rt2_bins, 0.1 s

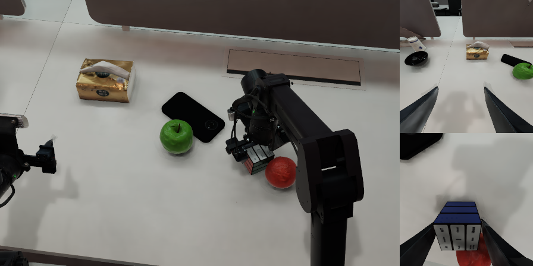R 369 -164 38, 0 1 -100, 52 -85 -1, 78. L 267 322 166, 88 1 -48, 0 -100 0, 88. Camera -180 -91 960, 54 6 -84, 12 -99 0

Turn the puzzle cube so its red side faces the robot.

0 128 128 128 128 128 128 42 128 128 128 128 128 128 0
